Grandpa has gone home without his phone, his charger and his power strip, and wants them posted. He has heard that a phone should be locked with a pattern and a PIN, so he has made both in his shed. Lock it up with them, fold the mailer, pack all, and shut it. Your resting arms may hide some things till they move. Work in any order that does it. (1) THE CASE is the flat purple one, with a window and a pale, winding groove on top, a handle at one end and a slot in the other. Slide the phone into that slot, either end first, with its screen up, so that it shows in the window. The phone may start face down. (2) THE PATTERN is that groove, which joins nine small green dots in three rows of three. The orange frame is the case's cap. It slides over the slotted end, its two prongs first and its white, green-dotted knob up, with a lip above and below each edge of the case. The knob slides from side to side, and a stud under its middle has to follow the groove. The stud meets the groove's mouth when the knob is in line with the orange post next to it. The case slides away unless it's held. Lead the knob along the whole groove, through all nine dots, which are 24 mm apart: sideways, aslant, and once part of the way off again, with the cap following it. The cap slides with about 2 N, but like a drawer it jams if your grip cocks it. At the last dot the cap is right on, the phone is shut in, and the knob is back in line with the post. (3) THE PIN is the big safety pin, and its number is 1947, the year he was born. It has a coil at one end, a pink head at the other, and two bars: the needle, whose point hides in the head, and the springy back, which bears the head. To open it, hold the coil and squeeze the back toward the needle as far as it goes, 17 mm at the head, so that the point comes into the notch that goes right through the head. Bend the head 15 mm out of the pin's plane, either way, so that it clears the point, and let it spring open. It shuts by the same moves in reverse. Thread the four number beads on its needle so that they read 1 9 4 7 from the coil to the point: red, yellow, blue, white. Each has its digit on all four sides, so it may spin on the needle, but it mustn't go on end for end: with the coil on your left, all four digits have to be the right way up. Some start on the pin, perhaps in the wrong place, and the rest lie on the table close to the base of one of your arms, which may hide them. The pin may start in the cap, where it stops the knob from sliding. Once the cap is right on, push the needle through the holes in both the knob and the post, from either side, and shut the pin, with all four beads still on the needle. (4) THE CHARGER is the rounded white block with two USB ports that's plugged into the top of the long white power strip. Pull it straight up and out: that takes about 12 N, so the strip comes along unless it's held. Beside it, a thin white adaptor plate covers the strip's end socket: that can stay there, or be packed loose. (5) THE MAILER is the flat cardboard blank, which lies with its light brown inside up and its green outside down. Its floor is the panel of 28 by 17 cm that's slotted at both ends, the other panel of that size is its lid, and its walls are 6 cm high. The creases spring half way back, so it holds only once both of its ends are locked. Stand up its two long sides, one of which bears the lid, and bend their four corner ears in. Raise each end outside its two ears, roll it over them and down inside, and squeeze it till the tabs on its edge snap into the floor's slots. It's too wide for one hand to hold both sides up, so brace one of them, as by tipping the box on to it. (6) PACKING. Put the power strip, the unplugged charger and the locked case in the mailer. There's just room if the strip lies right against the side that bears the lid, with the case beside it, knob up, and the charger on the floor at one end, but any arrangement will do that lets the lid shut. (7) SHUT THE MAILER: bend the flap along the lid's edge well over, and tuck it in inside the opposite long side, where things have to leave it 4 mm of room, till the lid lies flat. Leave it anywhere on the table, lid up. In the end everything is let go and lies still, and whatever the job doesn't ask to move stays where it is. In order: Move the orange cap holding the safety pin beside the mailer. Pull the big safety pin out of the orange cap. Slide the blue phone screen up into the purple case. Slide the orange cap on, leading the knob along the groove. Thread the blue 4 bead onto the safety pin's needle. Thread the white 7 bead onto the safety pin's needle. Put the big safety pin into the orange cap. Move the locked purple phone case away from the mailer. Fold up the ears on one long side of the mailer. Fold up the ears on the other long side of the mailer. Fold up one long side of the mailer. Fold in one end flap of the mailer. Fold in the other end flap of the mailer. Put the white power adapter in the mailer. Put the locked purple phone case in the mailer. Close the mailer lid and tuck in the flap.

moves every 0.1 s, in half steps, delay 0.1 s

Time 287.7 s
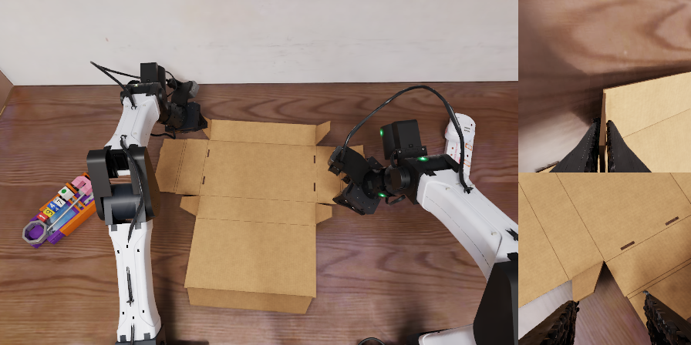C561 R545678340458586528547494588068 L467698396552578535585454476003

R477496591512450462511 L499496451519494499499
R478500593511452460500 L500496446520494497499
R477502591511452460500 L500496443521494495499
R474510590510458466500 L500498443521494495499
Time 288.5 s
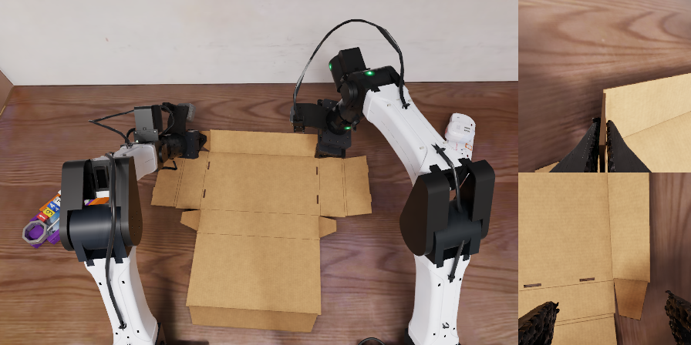C561 R534675372472594522506479598079 L467695383550560562586465464003

R460550571499494491500 L499500454522496494499
R465562543498498494500 L499502461522498494499
R470570520498498494500 L499502468522500494499
R481554501496500495500 L500504473522500494499
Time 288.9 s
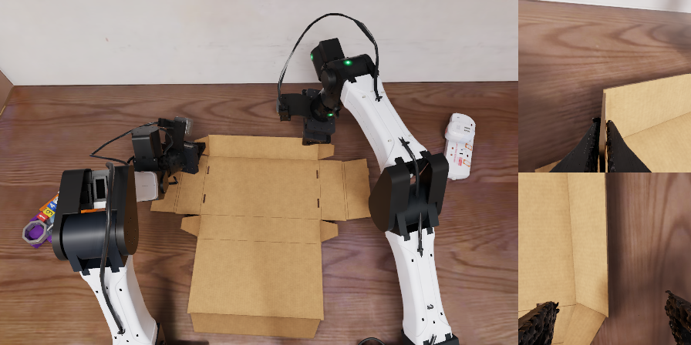C561 R528681382473593523503477597079 L467694378550546573587472459003

R491546491492502493500 L501504474522502494499
R501546487490502493500 L504508478524502495499
R502542489490504493500 L505514479524504495499
R502540489490502493500 L503518483512504493499
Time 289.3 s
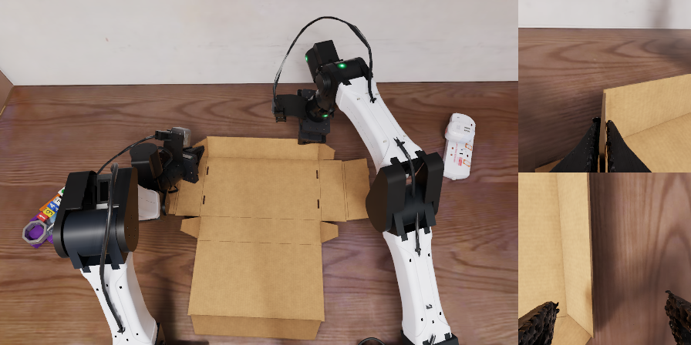C561 R527681382473593524502476597079 L466693375549531581587480455003

R502540489491502494500 L503518488501504494499
R500540490491502494500 L504510492496506495499
R501540487491502494500 L505506494498506497499
R502540489491502494500 L505506494498506497499
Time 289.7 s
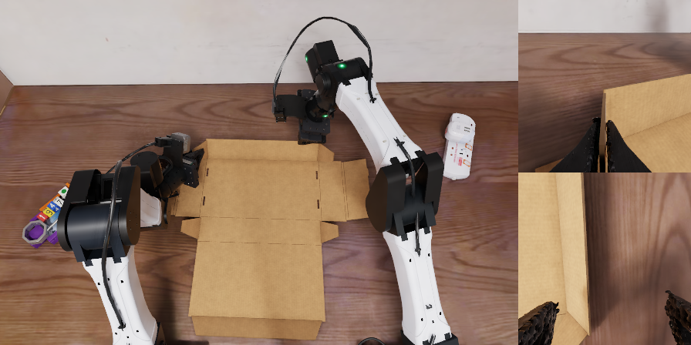C561 R527682382473593524502476597079 L466694375549530582587480455003

R501538487491502494500 L505506494498506497499
R500534490491502494500 L505506494498506497499
R500536490491502494500 L505506494498506497499
R500534490491502494500 L505506494498506497499
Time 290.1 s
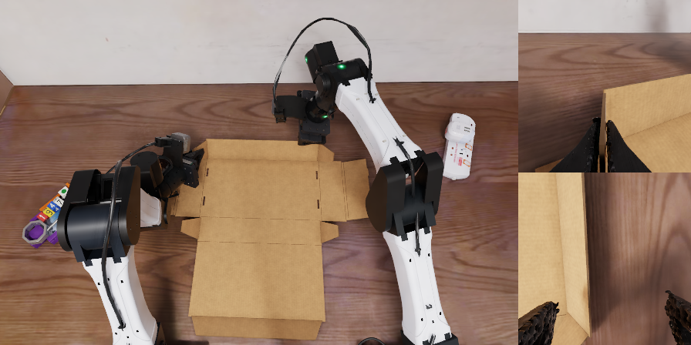C561 R527682382473593524502476597079 L466694374549530582587480455003

R500534490491502494500 L505506494498504497499
R500534490491502494500 L505506496
R500534490491502494500 L503506498
R500534490491502494500 L503506498
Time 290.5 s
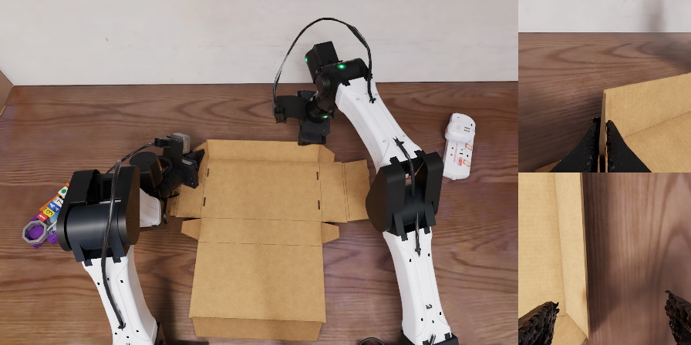C561 R527683381473594523502477597079 L466694374550530581586479454003

R498528494494502495500 L503506498
R499520496495502496500 L503506498
R499518496 L503506498
R498516497 L503506498
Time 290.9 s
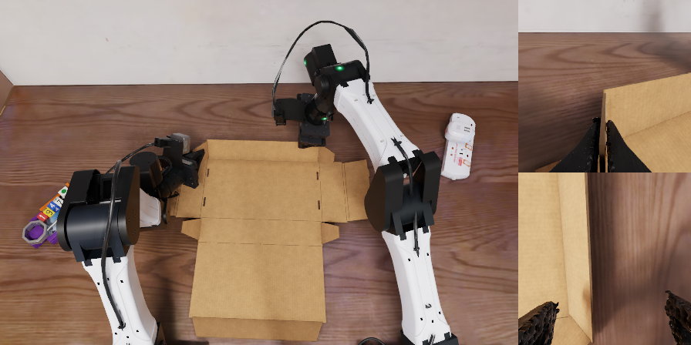C561 R527684381474594521502478598079 L466694374550530581586479454003

R498516497 L503506498
R498514497 L503506498
R498516497 L502506499
R498516497 L500506497
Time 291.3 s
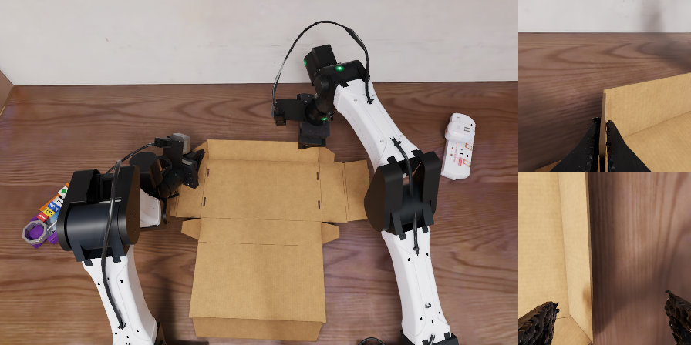C561 R527684381474594521502479598079 L466694374551529581586479454003

R498516497 L500506497
R498516497 L502506499
R498516497 L502504499
R498516497 L500504497
R497534492489504498500 L499504498
R498552487482504499500 L500504497
R497562485479504498500 L500504497
R496554488481504501500 L500506497
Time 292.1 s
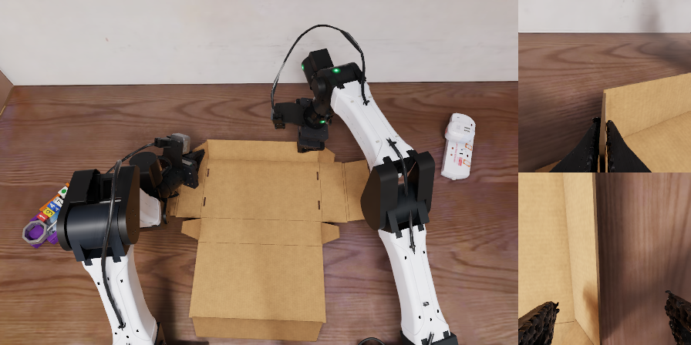C561 R528691379476596514503487599079 L466694374551529581586479454003

R494536492487502502500 L500506497
R492524496494502505500 L502504499
R492518499496502505500 L502504499
R495520496496502505500 L500506497
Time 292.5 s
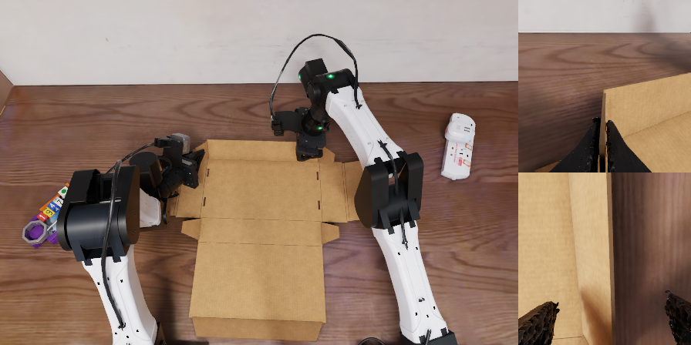C561 R527696379477597510504490599079 L466694374551529581586479454003

R496522491492500503500 L500504497
R497524490492500503500 L500504497
R497524492495500504500 L500506497
R497526492 L500506497
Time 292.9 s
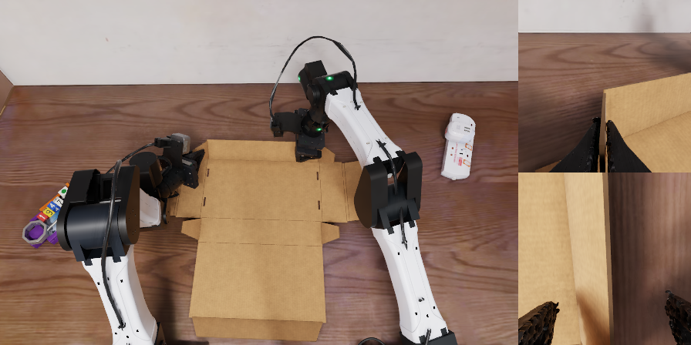C561 R527698379476597510504491599079 L466694374551529581586479454003

R499526488494500502500 L500506497
R499510491 L500506497
R498502494 L500506497
R496500495 L500504497
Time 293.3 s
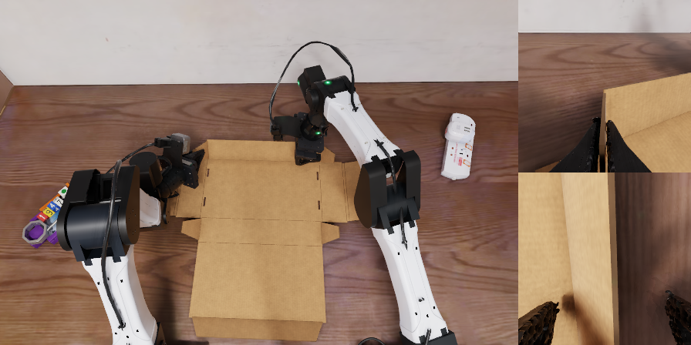C561 R527702378477597508504493600079 L466694374551529581586479454003

R498502494 L500504497
R498500494 L500504497
R498500494 L500504497
R498500494 L499504498
R498500494 L499504498
R498500494 L499504498
R498500494 L502504499
R498500494 L502504499
R498500494 L500504497
R496498495 L499504498
R498496497 L499504498
R499496498 L499504498
R499496498 L502504499
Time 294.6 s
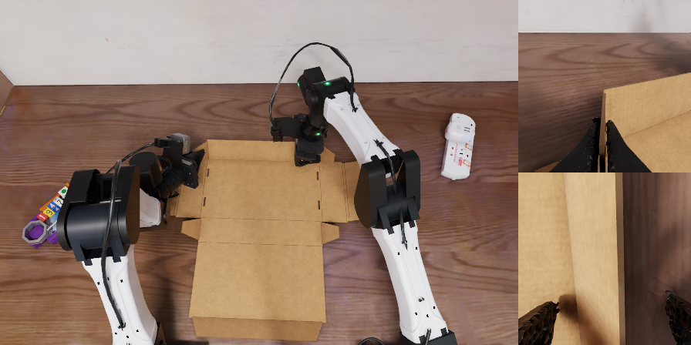C561 R527703378476597507504494600079 L466694374551529581586479454003

R500494500 L502504499
R500492500 L499504498
R499492498 L499504498
R500492500 L499504498
R500492500 L502504499
R498492501 L502504499
R498492501 L502504499
R498492501 L499504498
R498492501 L499504498
R498492501 L500502500499500498539
R498492501 L500500500500500500539
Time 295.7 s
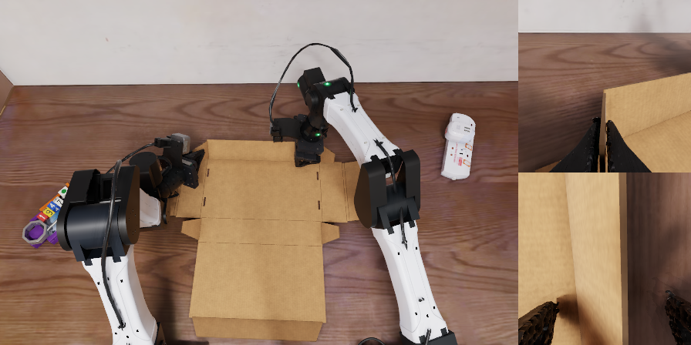C561 R527703378476597507504494600079 L466695374551530581586478454018

R498492501 L487486482503500500522
R498492501 L472460471510500503500
R498492501 L453438460512500503500
R500492500 L438418456516498505500
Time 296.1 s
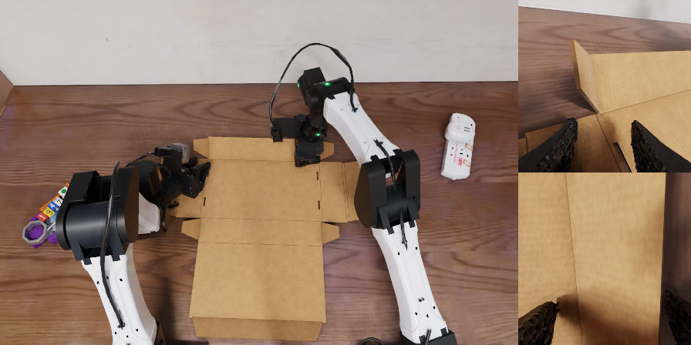C561 R527703378476597507504494600079 L464699366552535578585472456040

R498492501 L425396458519502509500
R500492500 L419384460519508513500
R501492502 L411386459517522527500
R500492500 L408394456517536540500
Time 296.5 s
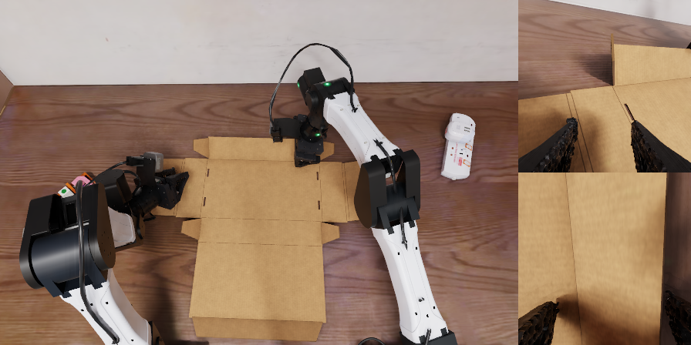C561 R527703377476597507504494600079 L450694354552543574585464461040

R500492500 L402390465523552552500
R500492500 L395382478537562565500
R501490502 L387386484546570573500
R500490503 L381404480544572577500
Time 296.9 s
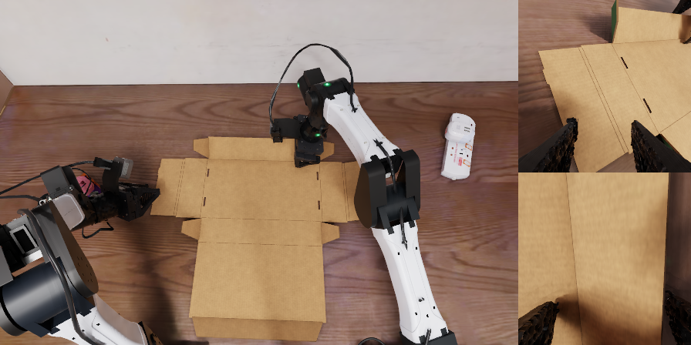C561 R527703377476597507504494600079 L437685342562557554578462450040

R500490503 L409438497544558567500
R500490503 L437466512543540555500
R500490503 L467478516531526539500
R500490503 L481478514522516526500
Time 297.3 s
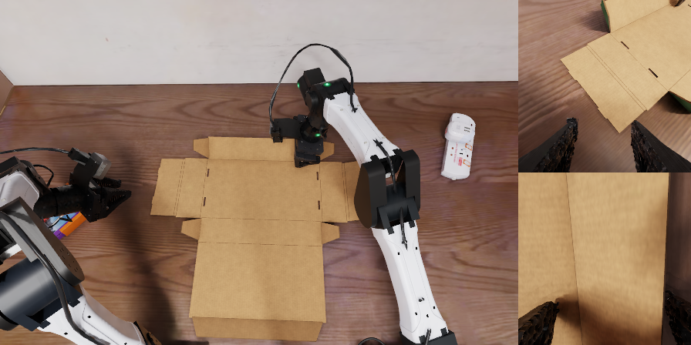C561 R527703377476597507504494600079 L427680339561562549571484431040

R500490503 L480474517518510521500
R500490503 L482474516516506518500
R500490503 L482474516515506517500
R500490503 L483474515512504516500
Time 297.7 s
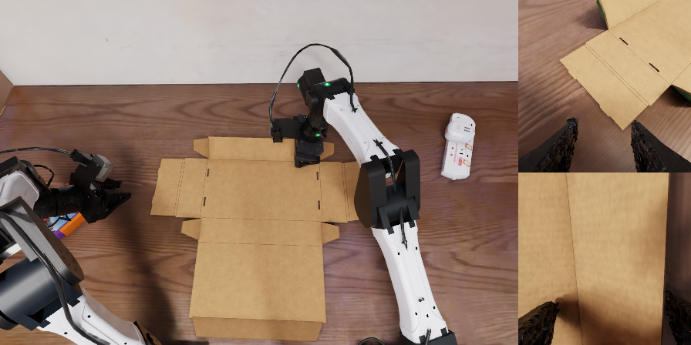C561 R527703377476597507504494600079 L427680339561563548570487429040

R500490503 L485472516512504516500
R500490503 L482472516513504515500
R500490503 L482472516512504513500
R500490503 L483472517513504515500
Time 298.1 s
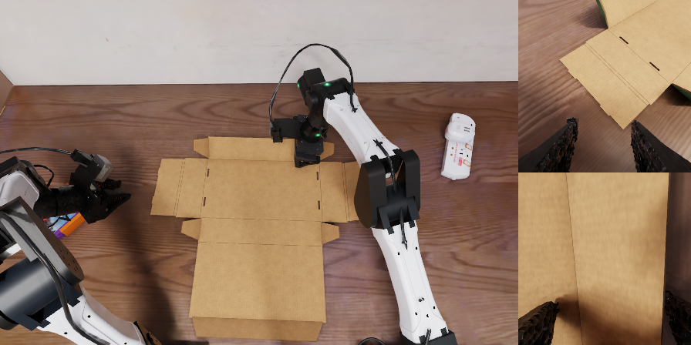C561 R527703377476597507504494600079 L427681339561563548569487429040

R500490503 L483472517513504515500
R500490503 L483472517513504515500
R500490503 L483472517513504515500
R500490503 L483472517513504515500
R500490503 L485472516512504513500
R500490503 L485472516512504513500
R500490503 L483472517513504515500
R500490503 L483472517513504515500
R500490503 L482472516513504515500
R500490503 L482472516513504515500
R500490503 L483472517513504515500
R500490503 L483472517513504515500
R500490503 L483472517512504513500
R500492497501500502491 L485472516512504513500
R500494493501500502491 L483472517513504515500
R499494486501500502482 L483472517513504515500
R499496481500500500482 L483470517513504515500
R499494481500500500482 L483470517513504515500
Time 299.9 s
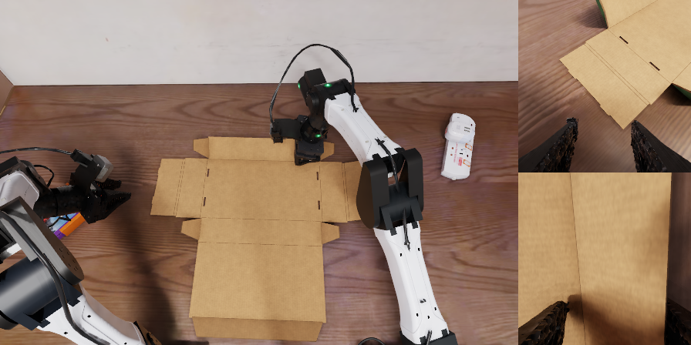C561 R527702376475597508505493600055 L427681339561563548569487429040

R497494482499500498482 L483470517513504515500
R497490482497500500482 L483472517513504515500
R496488481494500499482 L481470519513504515500
R496490481492498499482 L482470516513504515500
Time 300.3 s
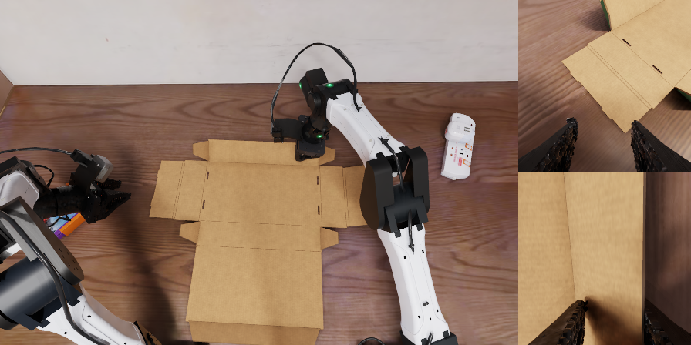C561 R527700375474596508506494600029 L427681339561563548569487429040

R497490482492496499482 L483470517513504515500
R496496488492496499485 L483470517513504515500
R496502491492496499488 L483472517513504515500
R493514498496496498491 L483472517513504515500
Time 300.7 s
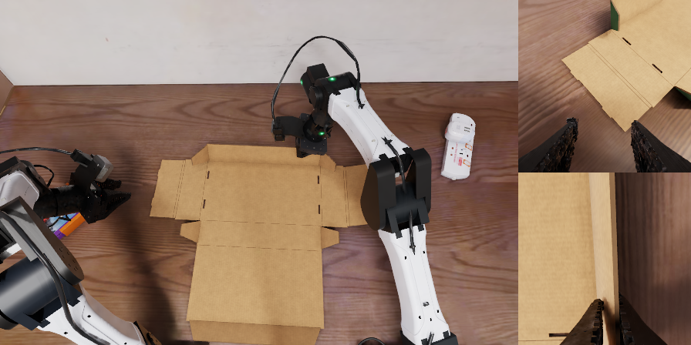C561 R527693372474597503506499600003 L427681339561563548569487429040

R494534499 L483472517513504515500
R496542495493496498500 L482470516513504515500
R498542497493498498500 L482472516513504515500
R498542497495498496497 L485474513511502512500
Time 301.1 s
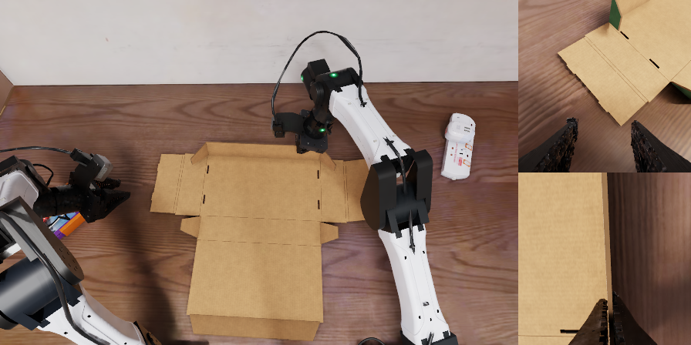C561 R527692372474596504506498600003 L427680340560563549569489429040

R496542495495496496497 L487476512510502510500
R496542495493496498497 L488476511510502510500
R496542495493496498497 L489476513510502510500
R496542495495496496497 L489476513510502510500
R498542497495496496497 L488476511510502510500
R496542495493498498497 L488476511510502510500
R496542495493496498497 L488476511510502510500
R496542495493496498497 L488476511510502510500
R496542495495496496497 L488476511510502510500
R498542497495496496497 L491478509507502510500
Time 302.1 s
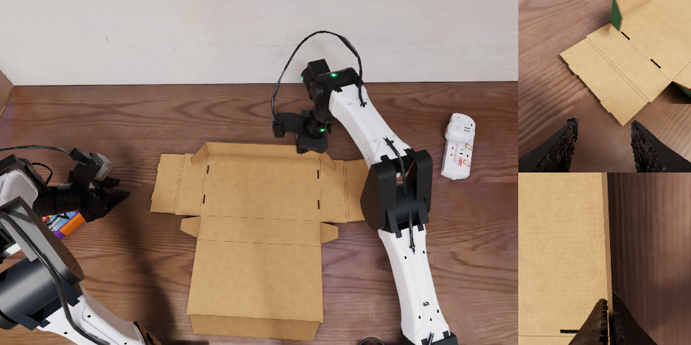C561 R527693372474596504506498600003 L426680340560564549569491428040

R496542495493496498497 L495482506506502508500
R496542495493496498497 L495484504505502506500
R496542495493498498497 L497484502505500504500
R498542497495498496497 L497486502505500504500
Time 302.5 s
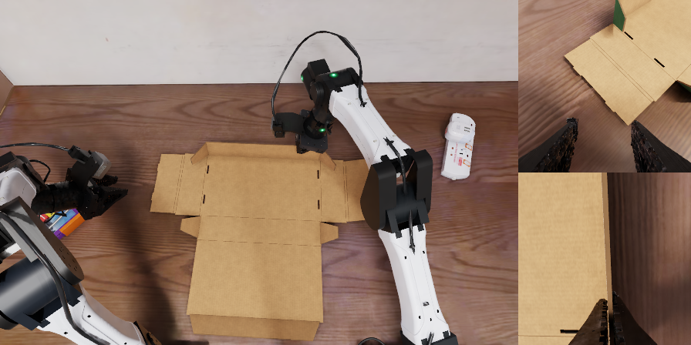C561 R527693372474596504506498600003 L425679341559564550569493428040

R496542495495496496497 L500486503
R496542495493496498497 L501486502
R496542495493496498497 L500486500
R496542495495496496497 L500486500
R496542495493496498497 L500486500
R496542495493498498497 L500486500
R496542495493496498497 L501486502
R496542495493496498497 L501486502
R497504492514498495497 L500486500
R498466487534500495497 L498486501
R500436470540500493497 L500486500
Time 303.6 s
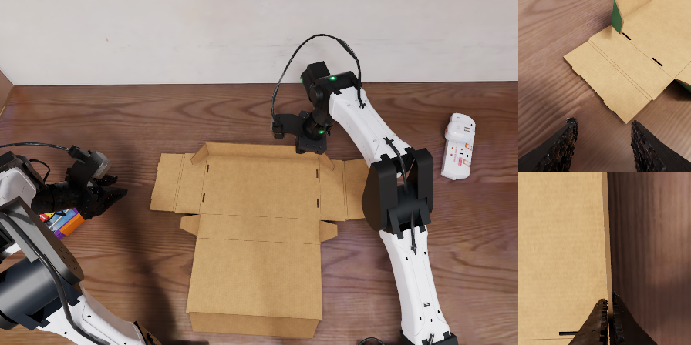C561 R527695372474596511506491599003 L425679341559564550569493428040

R500412466542500494497 L501486502
R502426466541500495497 L501486502
R506452461537502493497 L500486500
R510468456533502491497 L500486500
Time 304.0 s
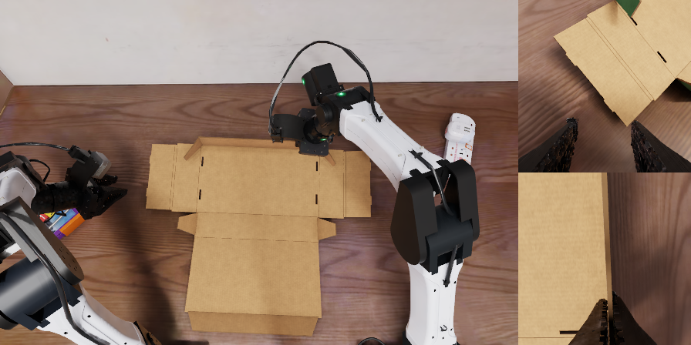C561 R525678368473589536505464593003 L425679341559564550569493428040

R509470454535502490497 L500486500
R509470451536502491497 L500486500
R510470453537502490497 L500486500
R512472449537502490497 L501486502
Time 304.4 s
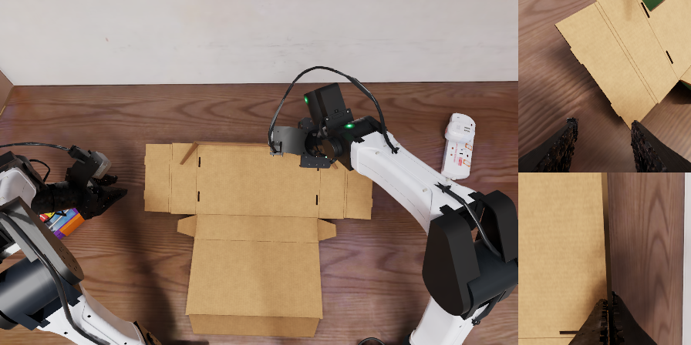C561 R524670361473579555504444583003 L425679341559564550569493428040

R514476448537502490497 L501486502
R514480445539504489497 L500488500
R514484445539504489497 L498492501502496503500
R515490442539506489497 L498492501
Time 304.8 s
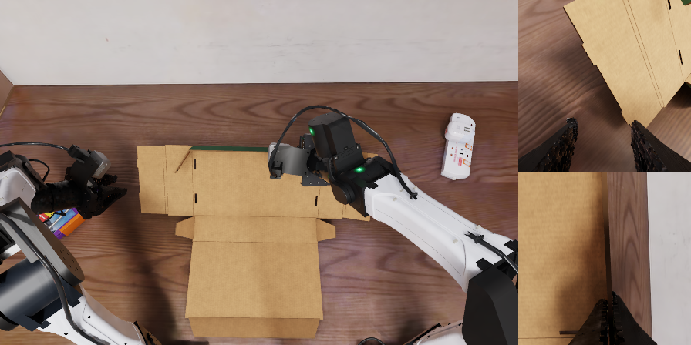C561 R523663352471563572504426567003 L425678341558564550569494428040

R518496443539508489497 L500494500
R518500440541508488497 L502498496
R521504440541510488497 L502502496
R522510439538512487497 L502502496
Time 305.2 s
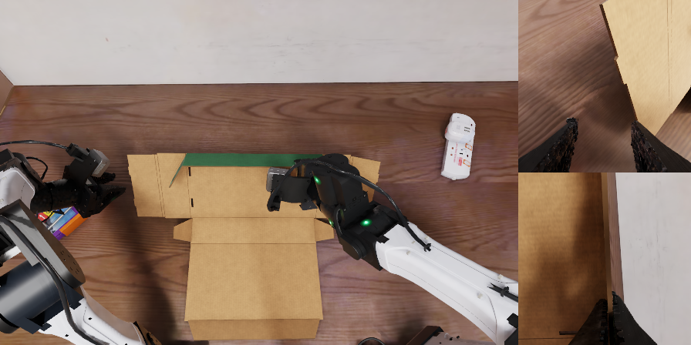C561 R522659341470542585504411546003 L425677342557564551569496428040

R524514438538512487497 L502502496
R526522437537514486497 L502502496
R527530438537514486497 L502502496
R530536439535514484497 L504502495
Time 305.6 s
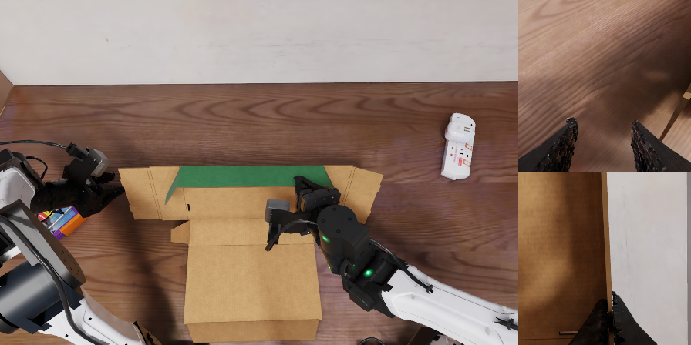C561 R521657330469519593505402521003 L424677342556564552570497428040

R531542440534516482497 L504504495
R530544463520516480497 L502504496
R529548486504516478497
R530542498496516478497
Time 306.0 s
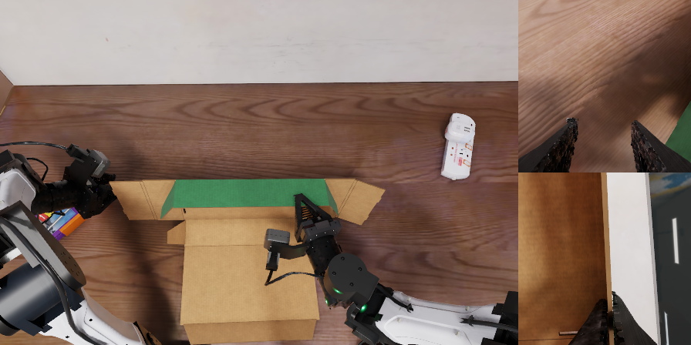C561 R521657323470502595506400504003 L425677341557564551570495429040

R526536498495514484497
R522534499495512486497
R520534500495510486497
R519534499496508488497
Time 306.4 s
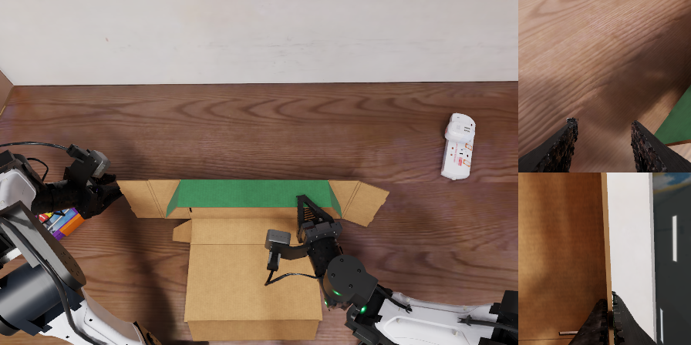C561 R522657323472503596504400504003 L425677341557564551570495429040

R519534499496508488497
R519534499495508486497
R519534499495508486497
R519532499496508488497
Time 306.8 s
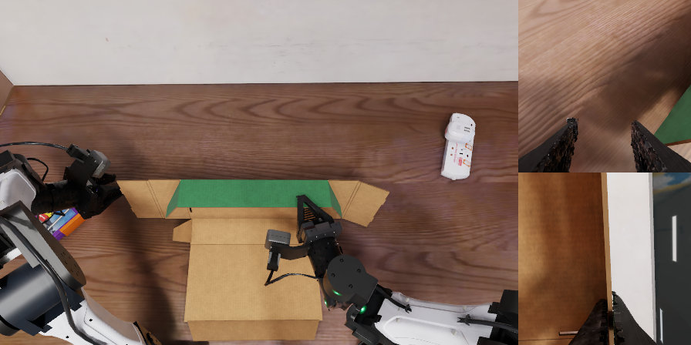C561 R522657323472502596504400504003 L425677341557564551570495429040

R519532499496508488497
R519534499496508488497
R519534499496508488497
R519534499493508488497
R519532499493508488497
R519532499495508489497
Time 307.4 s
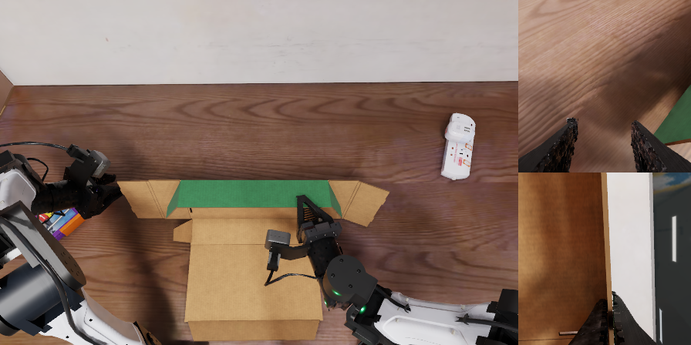C561 R522658323472504596502400505003 L425677341557564551570495429040

R519524499497508492497
R519524499497508492497
R519526499497508492497
R519526499497508492497
R519526499497508492497
R519526499497508492497
R519526499497508492497
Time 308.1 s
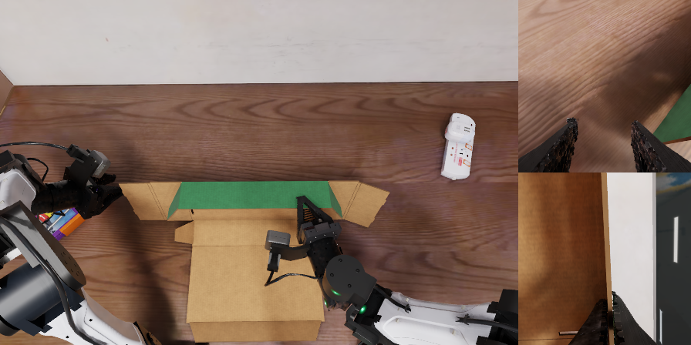C561 R523658322473503596503400504003 L425677341557564551570495429040

R517524500496508491497
R514520499497506492497
R507512500498504494497
R504510499498502494497
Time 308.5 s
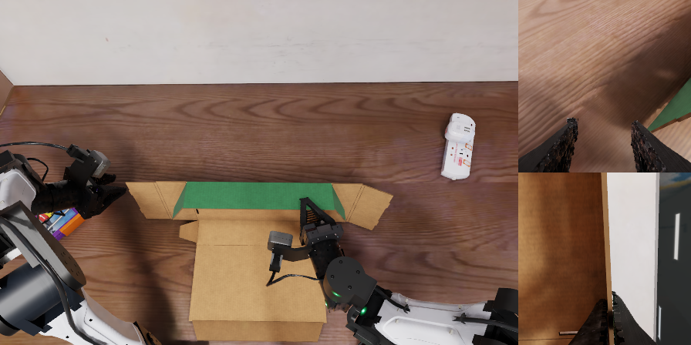C561 R524660322475505597501400505003 L425677341557564551570495429040

R503510500
R503510500
R503508500
R503508500
R503508500
R502510493503502498497 L504500519517502483508
R502512486508502497497 L508500539535504467508
R500516480511502495497 L526502543537508459500
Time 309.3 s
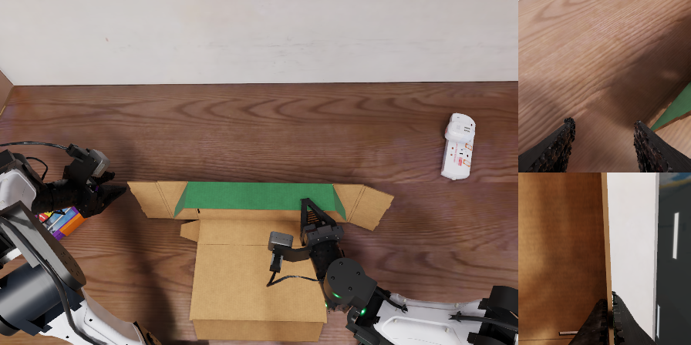C561 R525661322476502597501400502003 L424676345558559557569501428048

R499516478511500495497 L538510532527510456500
R499516486505500494497 L544506520515510467500
R499512491501500494497 L547502513507510475500
R500508500496500495497 L540504508500508480500
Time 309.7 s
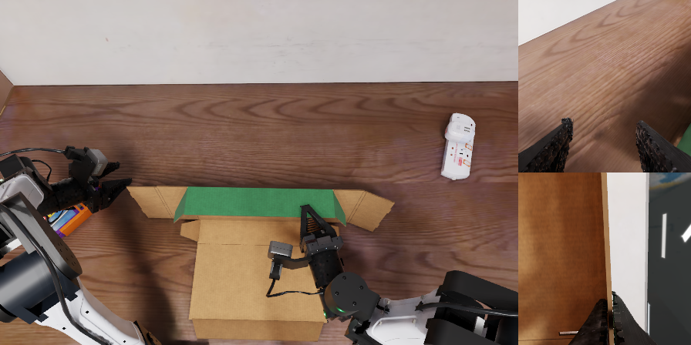C561 R524662319476497597500400497003 L428676349567543561567502426048

R502504503495500496497 L525508504498504484500
R502502503 L511510502496502488500
R501500504 L510510500497502490500
R498502504 L508510501497502490500
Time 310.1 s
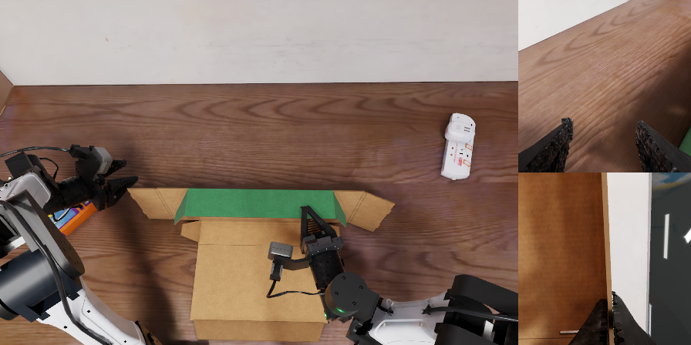C561 R525662319476499597500400499003 L430676349568541560566501425048

R497502502 L510510500496502491500
R497502502 L508510501496502491500
R497502502 L508512501496502491500
R497502502 L508512501496502491500
R497502502 L508510501496502491500
R497502502 L508512501496502491500
R497502502 L508512501496502491500
